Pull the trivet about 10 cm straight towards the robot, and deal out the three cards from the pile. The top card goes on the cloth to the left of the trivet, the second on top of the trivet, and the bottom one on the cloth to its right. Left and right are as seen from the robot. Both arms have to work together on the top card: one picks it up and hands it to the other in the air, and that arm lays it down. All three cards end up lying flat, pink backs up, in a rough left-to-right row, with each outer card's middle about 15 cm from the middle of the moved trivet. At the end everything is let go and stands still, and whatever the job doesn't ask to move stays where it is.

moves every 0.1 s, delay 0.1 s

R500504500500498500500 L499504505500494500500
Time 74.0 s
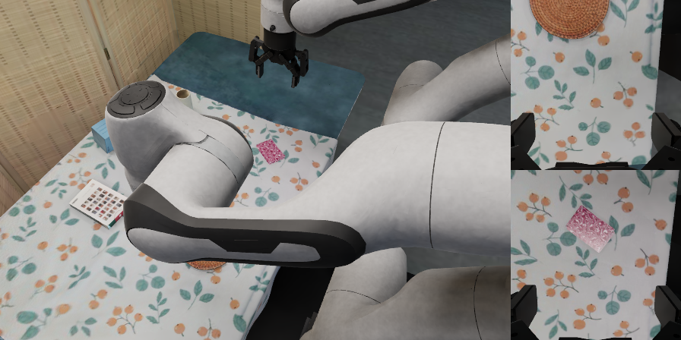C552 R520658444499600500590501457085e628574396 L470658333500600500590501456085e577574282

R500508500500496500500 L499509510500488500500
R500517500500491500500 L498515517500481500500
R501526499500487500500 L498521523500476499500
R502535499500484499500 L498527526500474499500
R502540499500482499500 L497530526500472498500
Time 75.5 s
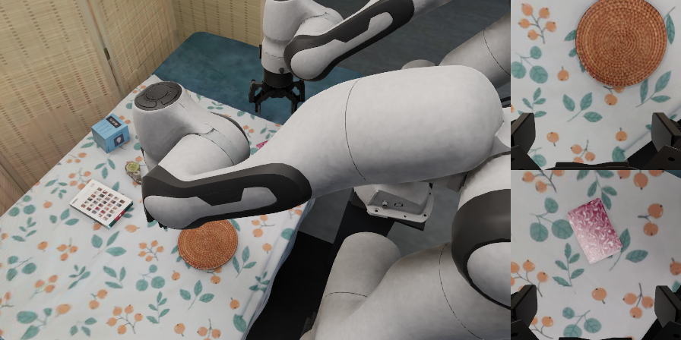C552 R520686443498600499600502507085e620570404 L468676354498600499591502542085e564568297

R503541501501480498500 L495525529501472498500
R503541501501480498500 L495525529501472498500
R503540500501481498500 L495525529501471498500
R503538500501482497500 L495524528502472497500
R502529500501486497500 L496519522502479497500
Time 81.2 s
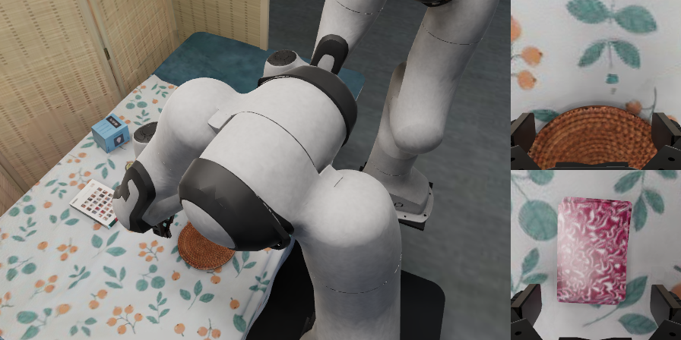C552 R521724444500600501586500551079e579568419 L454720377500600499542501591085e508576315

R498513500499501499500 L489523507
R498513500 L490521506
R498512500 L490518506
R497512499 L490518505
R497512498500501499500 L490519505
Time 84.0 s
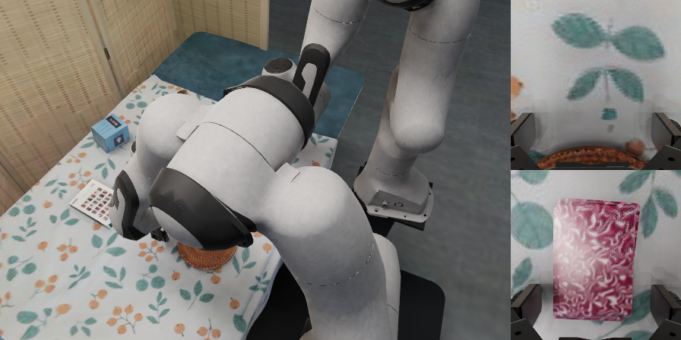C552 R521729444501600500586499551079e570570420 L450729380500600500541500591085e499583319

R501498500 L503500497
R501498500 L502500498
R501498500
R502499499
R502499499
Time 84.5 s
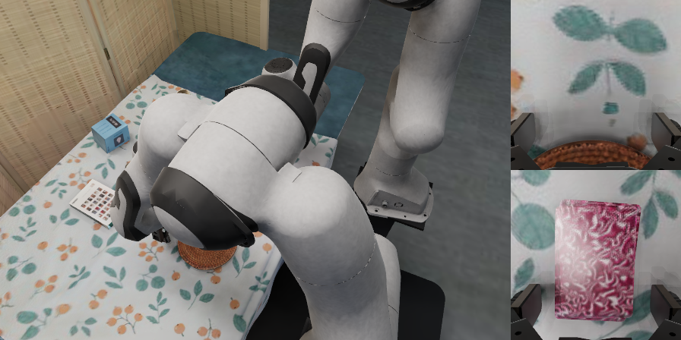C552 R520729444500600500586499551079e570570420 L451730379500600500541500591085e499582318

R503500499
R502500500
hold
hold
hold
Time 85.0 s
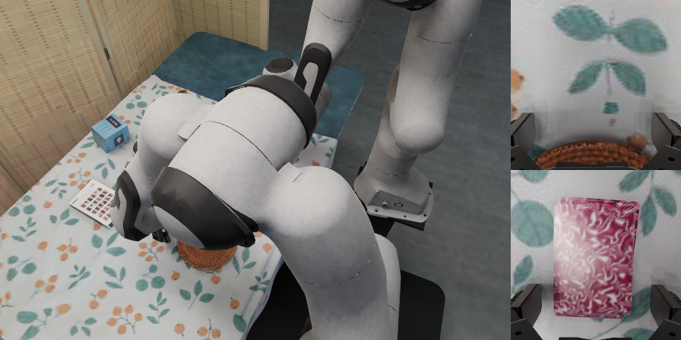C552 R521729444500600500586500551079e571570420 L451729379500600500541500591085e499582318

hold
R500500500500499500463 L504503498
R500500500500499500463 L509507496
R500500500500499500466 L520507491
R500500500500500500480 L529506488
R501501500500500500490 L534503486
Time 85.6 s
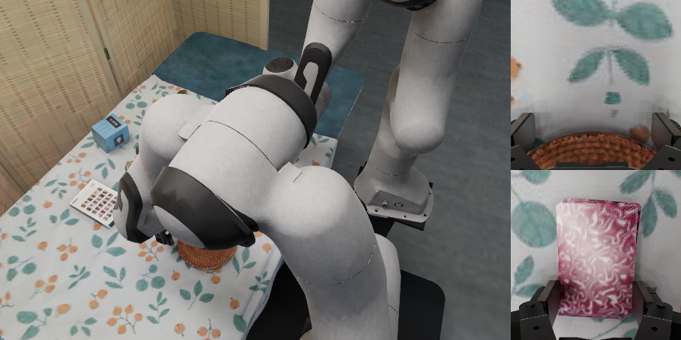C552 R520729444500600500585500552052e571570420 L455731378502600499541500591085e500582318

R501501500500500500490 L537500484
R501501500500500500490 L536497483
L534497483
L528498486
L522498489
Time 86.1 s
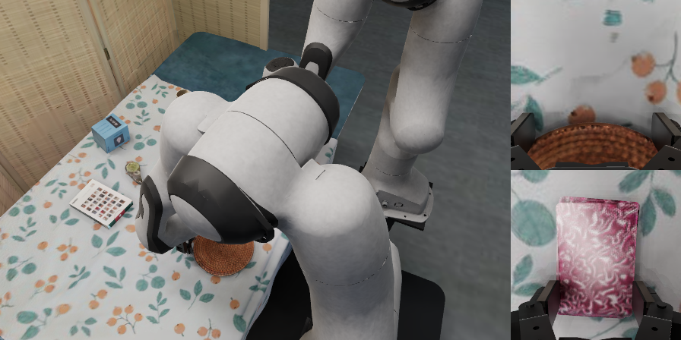C552 R521729444500600500585500552052e571570420 L468732372502600499541500591085e505578318

L517498492
L514498494
L512498496
L510498497
L506498499
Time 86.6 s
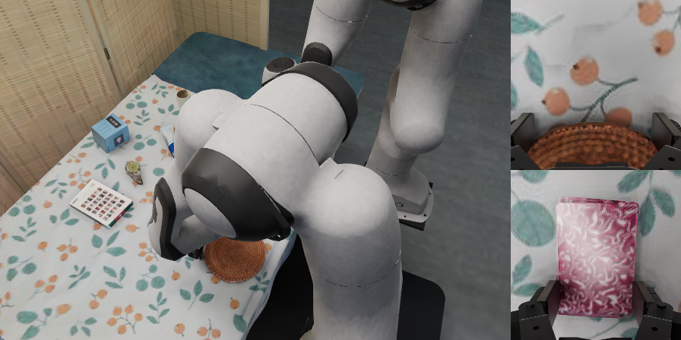C552 R521729444500600500586500552052e571570420 L474732369502600499541501591085e509576317

L505498499
L506499499
L507499499
L507499499
L504499500
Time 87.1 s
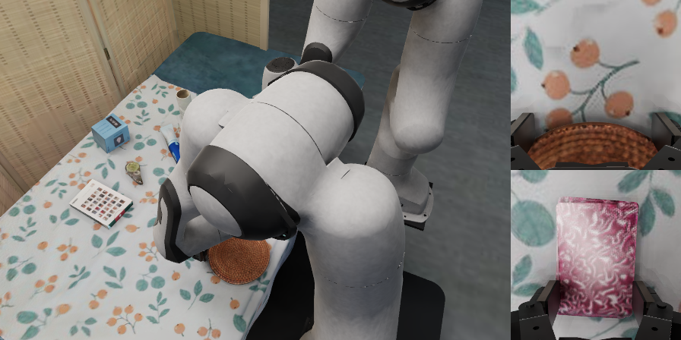C552 R521729444500600500586500552052e571570420 L477732367502600498541501591085e511575317

L502498501
L500498502
L499498502
L499499502
L499499503
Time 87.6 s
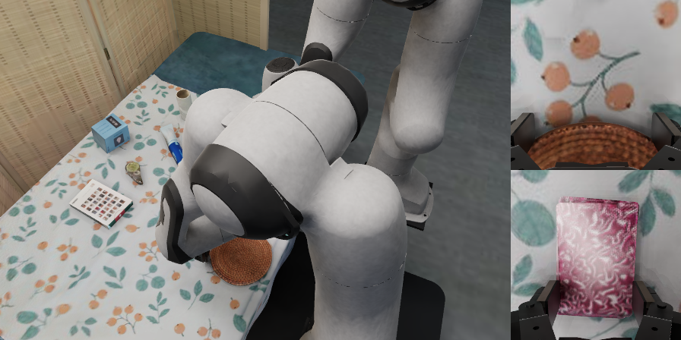C552 R521729444500600500585500552052e571570420 L478732367501600499541501591085e511575317

L499499502
hold
hold
hold
hold
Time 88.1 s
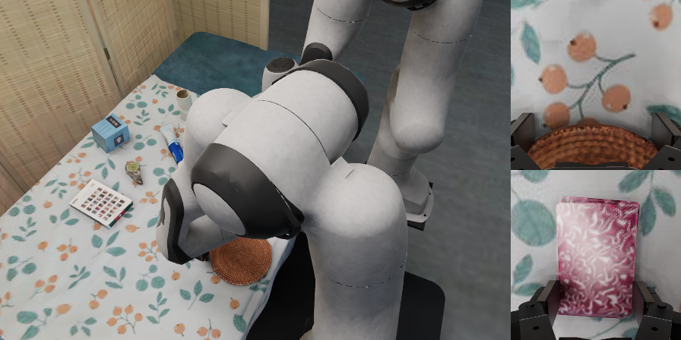C552 R521729444500600500585500552052e572570420 L478731367500600500541500591085e512575317

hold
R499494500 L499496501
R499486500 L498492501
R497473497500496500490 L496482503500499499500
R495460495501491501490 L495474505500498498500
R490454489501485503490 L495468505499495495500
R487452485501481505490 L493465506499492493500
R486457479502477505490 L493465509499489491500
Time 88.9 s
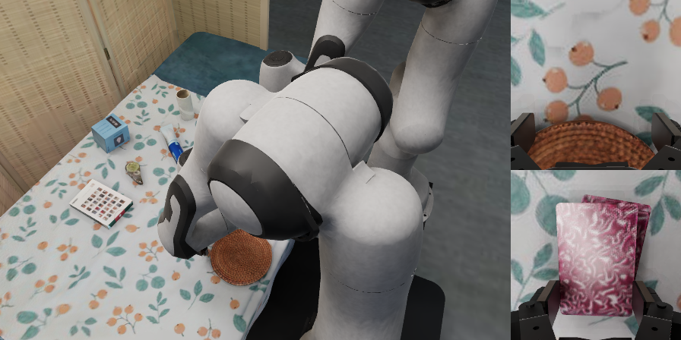C552 R518722442499600500580500561052e580568419 L477725369501600500536499593085e517572315

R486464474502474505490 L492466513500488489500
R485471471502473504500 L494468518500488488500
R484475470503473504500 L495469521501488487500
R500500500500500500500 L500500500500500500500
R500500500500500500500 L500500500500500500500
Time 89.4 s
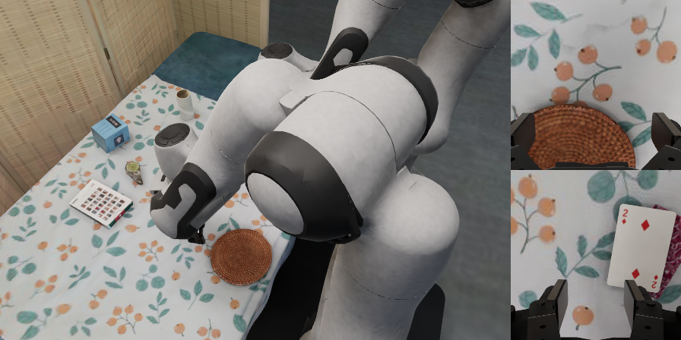C552 R511711433493600500559504581042e592566416 L473713371509600499520499598085e526569313

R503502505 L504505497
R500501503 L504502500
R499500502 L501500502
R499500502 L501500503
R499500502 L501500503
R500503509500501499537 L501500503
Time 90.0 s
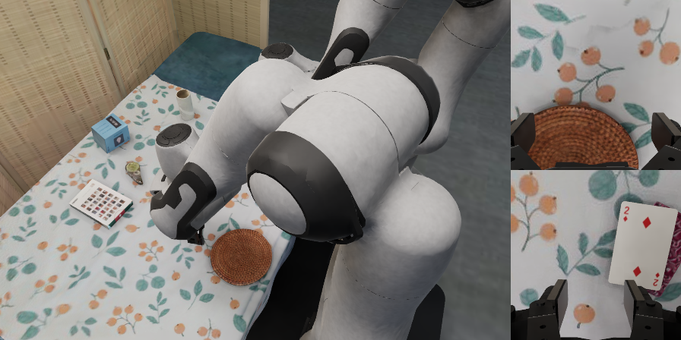C552 R512712433493600500560504580042e592566416 L474714370508600498520500598085e526569313

R501506515500503499537 L501500503
R502516525500505497535 L501500503
R502524530501506496523 L501500503
R501528531501506496512 L501500502
R498524526501505496500 L501500502
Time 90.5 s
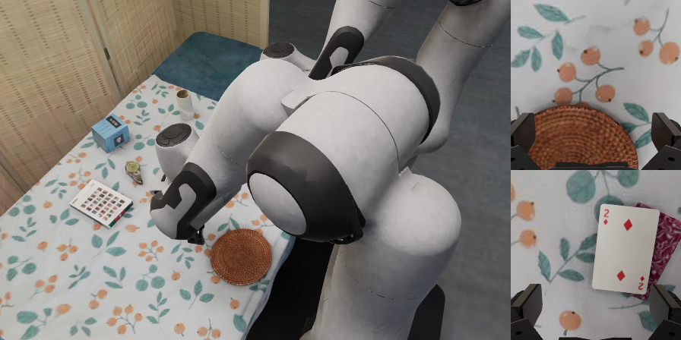C552 R514715438494600500564504577078e589566417 L474714370508600498520500598085e526569313

R496523520501505497500 L501500502
R494521516501504497500
R494520513501504498500
R494518511500503498500
R494515509500503498500
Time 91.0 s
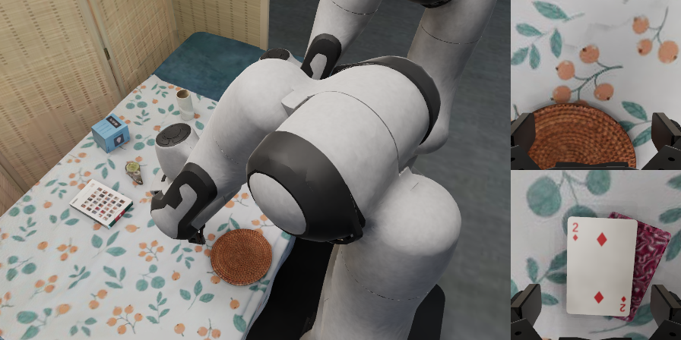C552 R515723444498600500568501573079e577568419 L474714371509600498519500598085e526569313

R494512507
R493511504
R493511503500501499500
R493511502500502499500
R493510503
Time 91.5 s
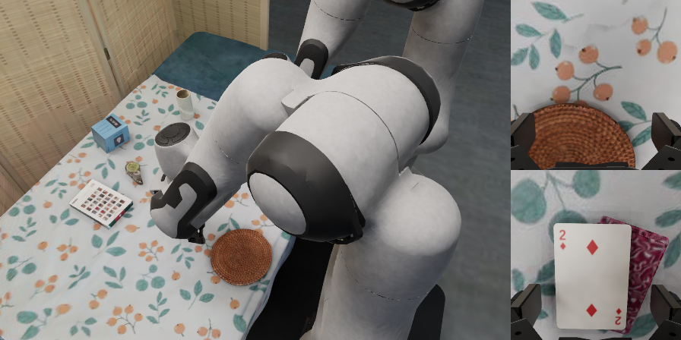C552 R516727445499600500570500571079e571570419 L474713371509600498519500598085e526569313

R493508504
R493505504
R493503504
R493502504
R493501503
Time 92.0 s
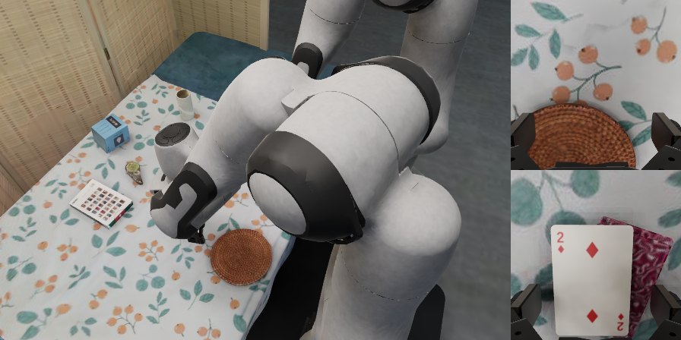C552 R515728445500600500571500570079e568571419 L474713371509600498520500598085e526569313

R495502503
R497502502
R499502501
hold
hold
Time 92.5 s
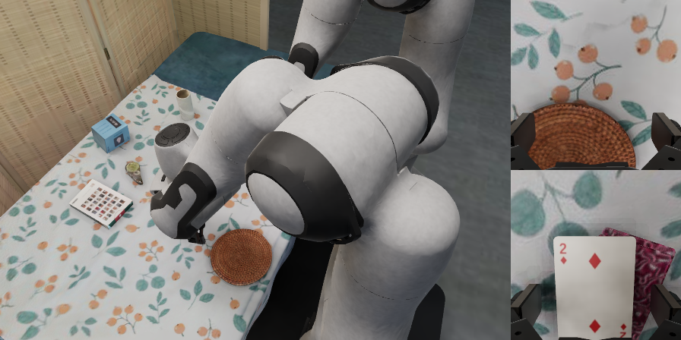C552 R514729446500600500571500570079e567571420 L474714371510600498520500598085e526569313

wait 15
R500498499
R499498498
R499498498
R499498499
R499498499
R499498499
R500498498
R500498498
R500499498
R501499498
R502500498
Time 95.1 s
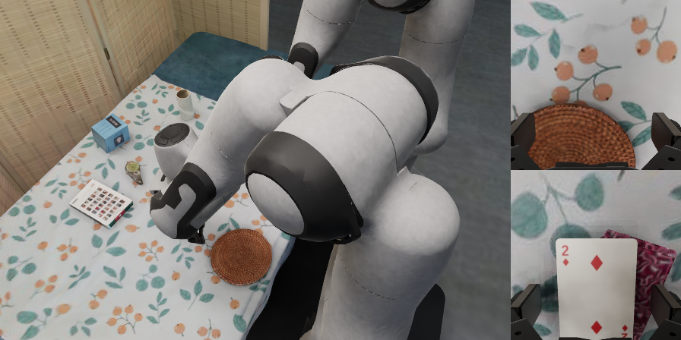C552 R513729446500600500571500570079e567571420 L474714371510600499520500598085e526569313

R502500499
hold
hold
hold
R501501500
hold
hold
hold
hold
hold
hold
R500501500
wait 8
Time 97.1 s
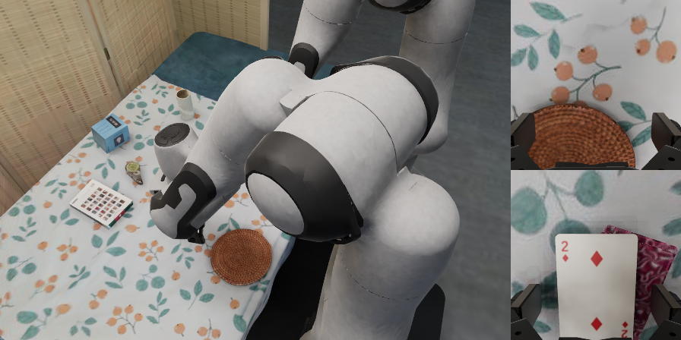C552 R514729446500600500571500570079e567571419 L474714371510600499520499598085e526569313

hold
hold
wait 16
R500502500500500500489
R500502500500500500489
R500502501500500500490
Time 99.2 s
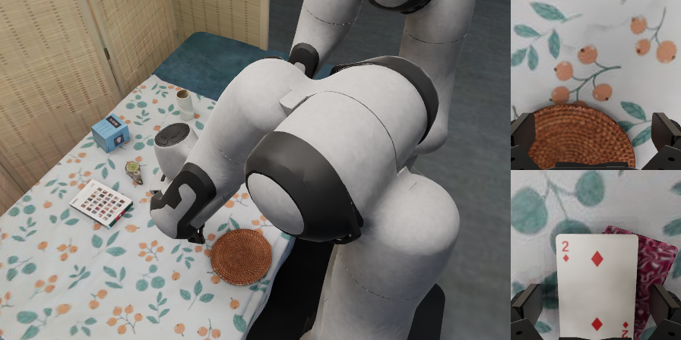C552 R514729445500600500571500570073e567571419 L474714371510600499520499598085e526569313

hold
hold
hold
hold
hold
R499500501500500500474
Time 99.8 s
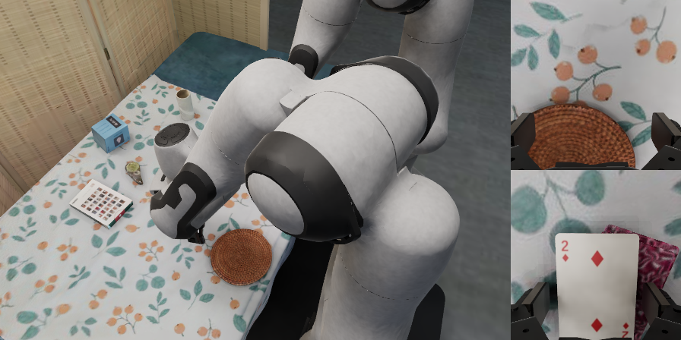C552 R514729445500600500571500571068e566571419 L474714371510600499520499598085e526569313

R499500501500500500474
R499500501500500500477
R500500499500500499489
R502498498500500499490e503499499
R502498498500500499490
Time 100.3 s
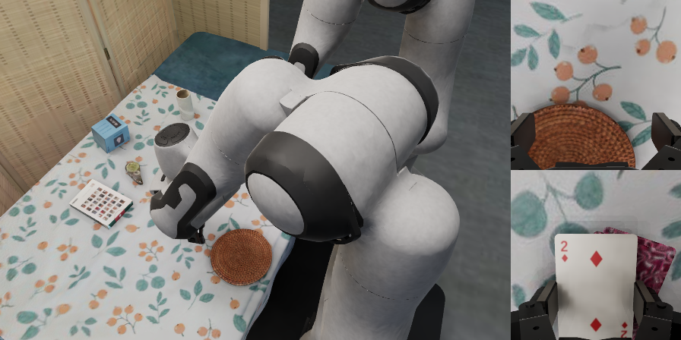C552 R514729446499600500572500570052e567571420 L474714371510600499520499598085e526569313

R502498498
R502498498
R502498498
R502499498
R502499498
R502499498
R502498499
R501498499
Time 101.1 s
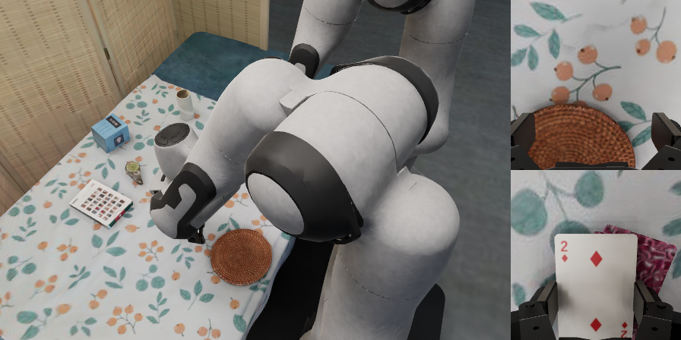C552 R514729446500600501572500570052e567571419 L474714371510600499520499598085e526569313

R501498499
R501498499
hold
hold
hold
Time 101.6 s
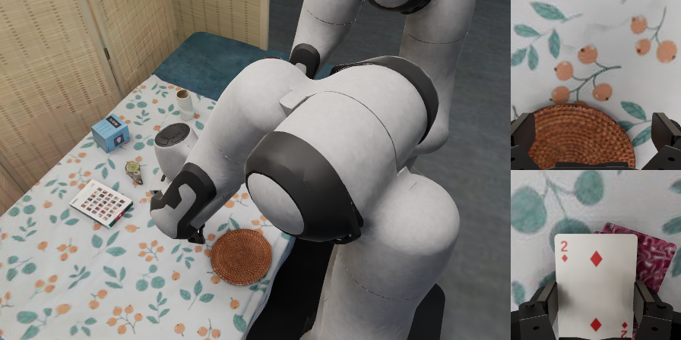C552 R514729445501600500571499570052e567571419 L474714371510600499520499598085e526569313

hold
hold
hold
hold
hold
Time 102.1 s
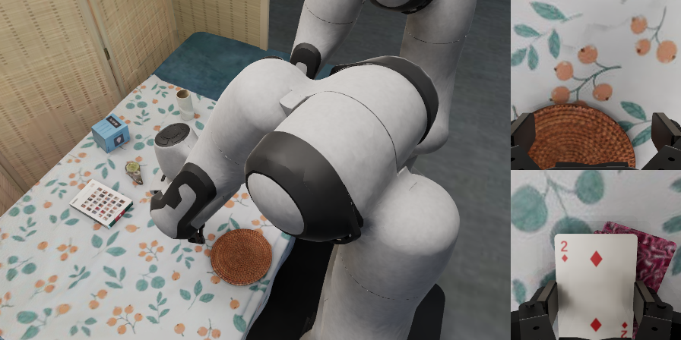C552 R514728445500600500571500570052e567571419 L474714371510600499520499598085e526569313

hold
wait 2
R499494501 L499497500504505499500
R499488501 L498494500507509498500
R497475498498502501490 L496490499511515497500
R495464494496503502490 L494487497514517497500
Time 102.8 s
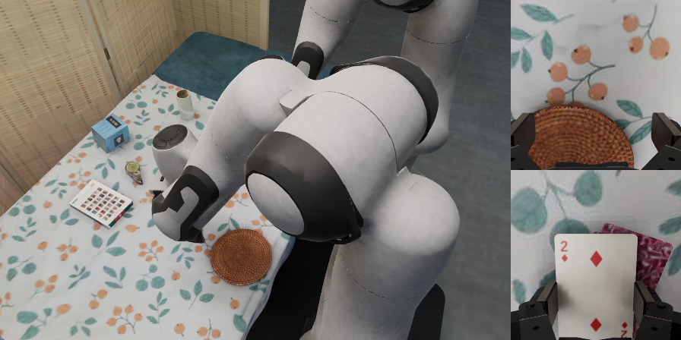C552 R514727446500600501571499570052e570570419 L474714372512599502525495597085e526569313

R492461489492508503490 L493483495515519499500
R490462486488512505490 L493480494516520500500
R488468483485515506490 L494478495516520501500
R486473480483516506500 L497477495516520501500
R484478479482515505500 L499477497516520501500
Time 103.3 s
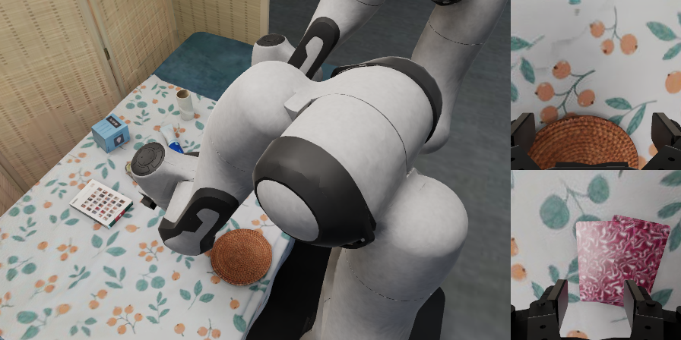C552 R512714443496599490580509559042e584567419 L471710372517597520548474584085e528568311

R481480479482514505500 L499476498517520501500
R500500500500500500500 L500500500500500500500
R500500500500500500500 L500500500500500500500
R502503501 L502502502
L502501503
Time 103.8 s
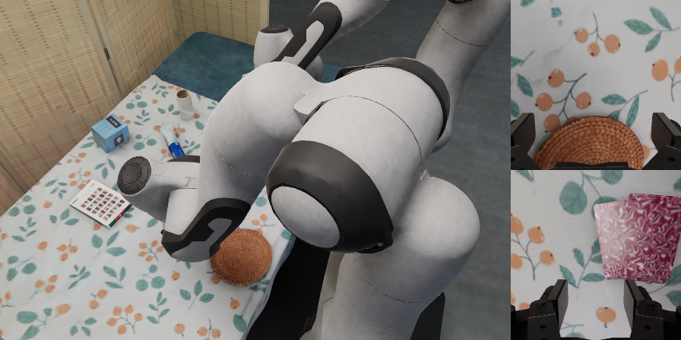C552 R511710439492598481585516550042e590566419 L470708371519594528558466574085e530568310

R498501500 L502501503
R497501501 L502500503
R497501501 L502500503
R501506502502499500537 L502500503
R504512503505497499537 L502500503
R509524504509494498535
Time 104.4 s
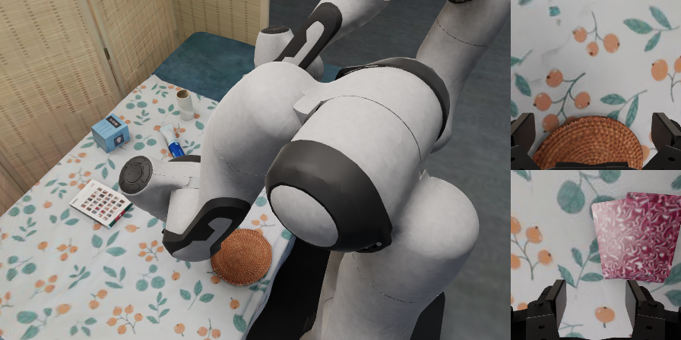C552 R511711439492598481585516550050e589566419 L470708372519594528558466574085e530568310

R512533505513491496524
R513537506514490494512 L498500499
R510536506512491494500 L498500498
R505533506509493495500 L498500499
R502528506507494496500
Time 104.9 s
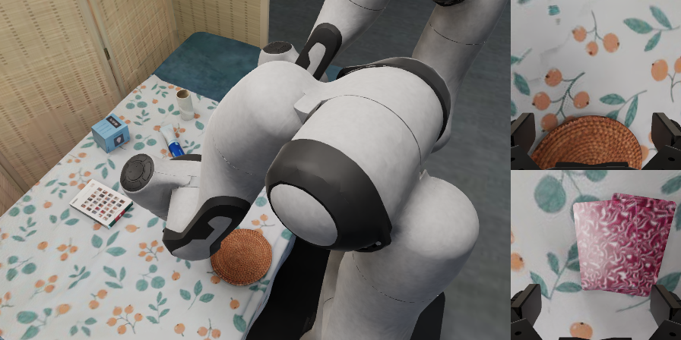C552 R515719440496600493581508558079e583567418 L470708372519594527558467574085e530568310

R501524506506494496500
R499521505506495497500
R498516504505496497500
R497515502504497498500
R496515501502497498500
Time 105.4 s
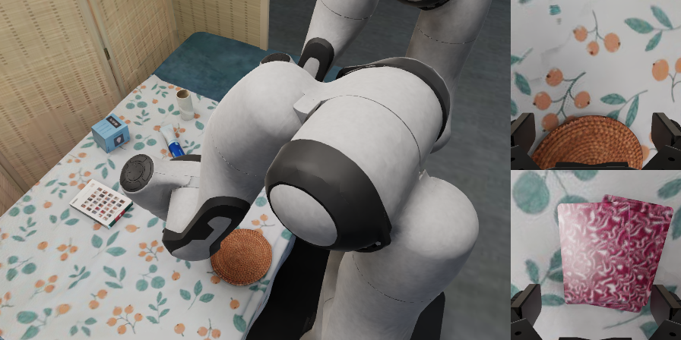C552 R516725441498600498579503561079e575569418 L470708372519594527558467574085e529568310

R496516501502497499500
R496516501502498499500
R496514503
R497511504
R496509504
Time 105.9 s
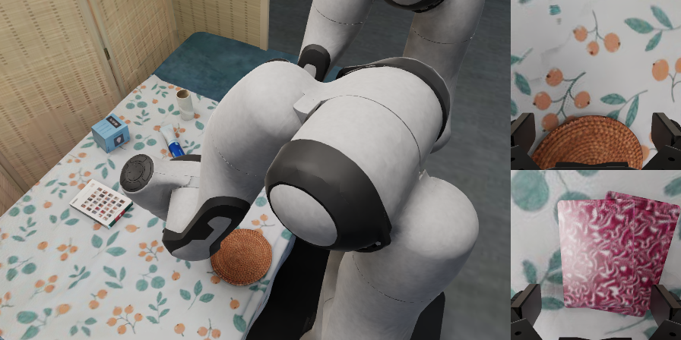C552 R516727440498600500579501562079e571570418 L470708372519594527558467574085e529568310

R495507504
R495507504
R496507504
R497506503
R498504502
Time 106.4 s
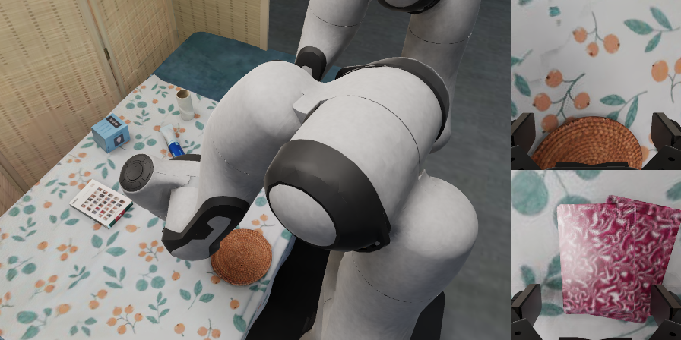C552 R516728441499600500578501562079e569570418 L470708372519594527558467574085e529568310

R499502501
hold
R500498499
R501497499
R501497499
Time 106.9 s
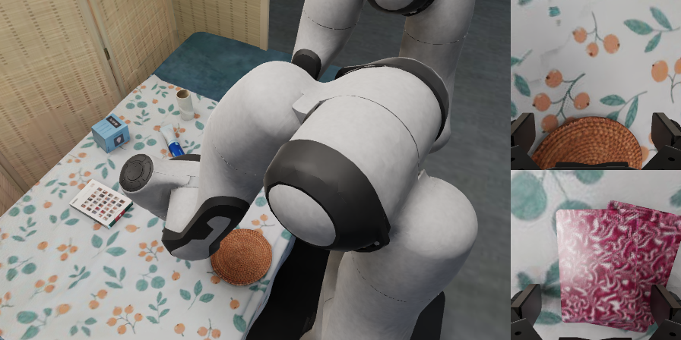C552 R515730441500600501578500563079e566571418 L470708372519594527558467574085e529568310

R501497499
R501497499
R501497499
R501497499
R501497499
R501497499
R501497499
R502498499
R502499499
R503500499
R503500499
R502500500
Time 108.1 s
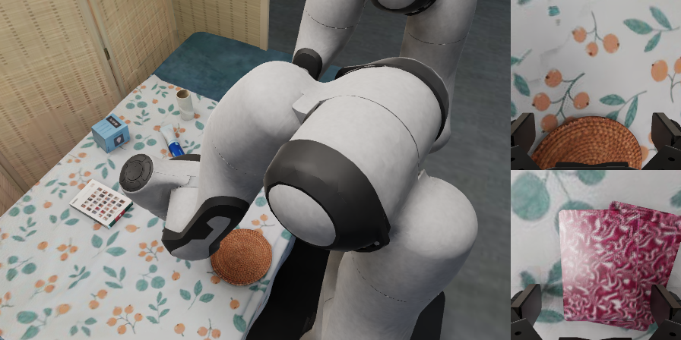C552 R515729441499600501578500563079e567571418 L470708372519594527558467574085e529568310

hold
hold
hold
R500500500500500499475
R500500500500500499475
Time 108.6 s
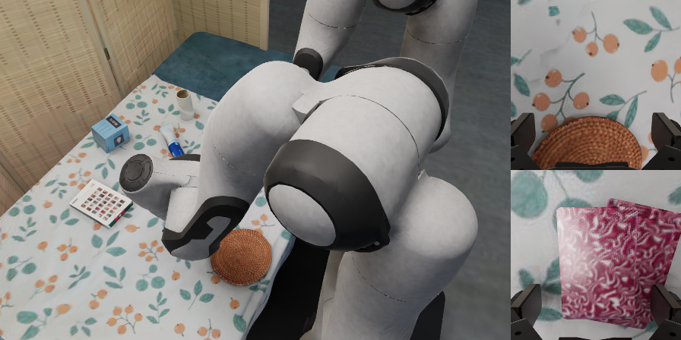C552 R515729441499600500578500563078e567571418 L470708372519594527558467574085e529568310

R500500500499500499478
R500500500500500499492
R499501498
R499502499
R499502499
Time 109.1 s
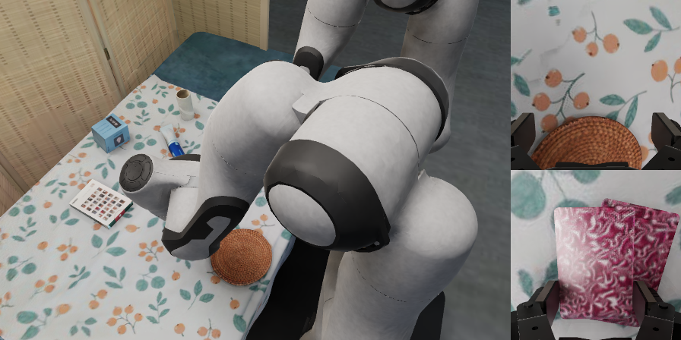C552 R516729441499600500578501562054e568571418 L470708372519594527558467574085e529568310

R499502499
R499502499
R499502500
R499502500
R499502501
R499502501
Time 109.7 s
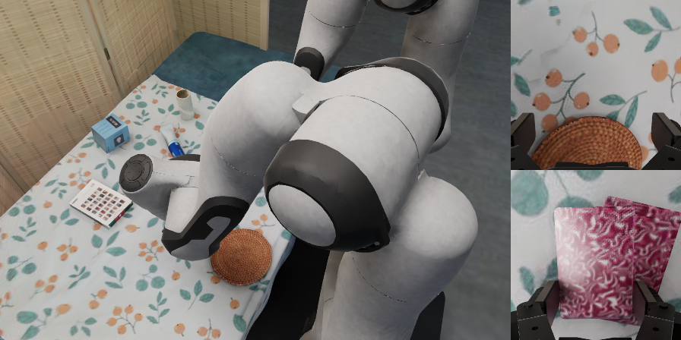C552 R515729441500600500578500563054e568571418 L470708372519594527558467574085e529568310

R499502501
R499502501
R499502501
R499502501
R499501501
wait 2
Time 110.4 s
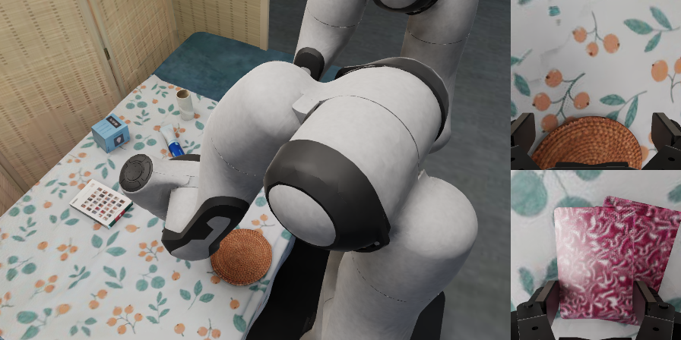C552 R515729441500600500578500563054e568571418 L470708372519594527558467574085e529568310

hold
hold
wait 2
R500501500500500500488
R500501500500500500488
R500501500500499500489
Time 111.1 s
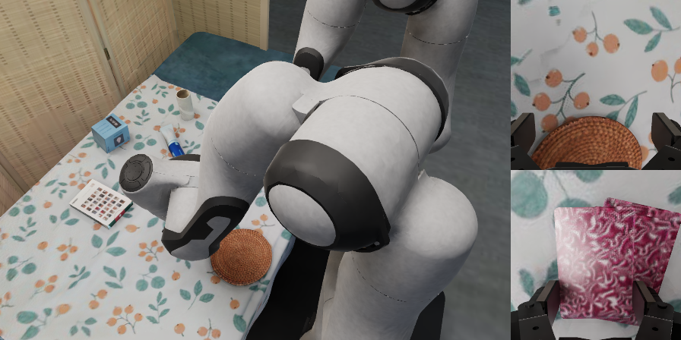C552 R515729441500600500578500562053e568571418 L470708372519594527558467574085e529568310

R500501500500499500490
R500501500500499500490
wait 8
R500498500
R500496500
R500493500
R500491500
R501492499
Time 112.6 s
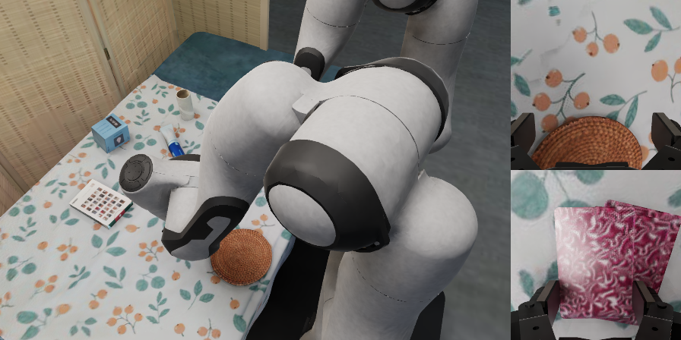C552 R515729442501600501577499563052e568571418 L470708372519594527558467574085e529568310

R501492498
R501492496
R501492496
R500492496
R500492496
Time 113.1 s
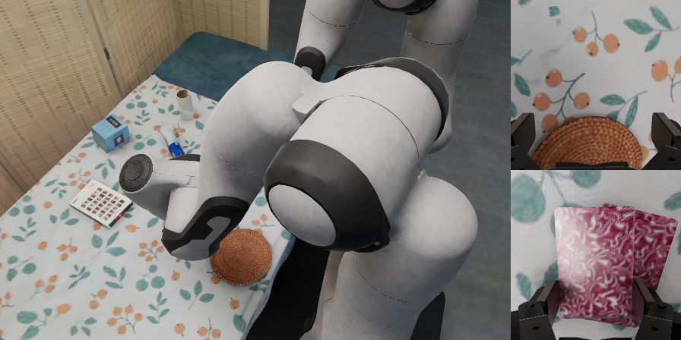C552 R515729442501600501577498563052e568571418 L470708372519594527558467574085e529568310

R500492496
R501493496
R501494497
R503496497
R504499498
R505501499
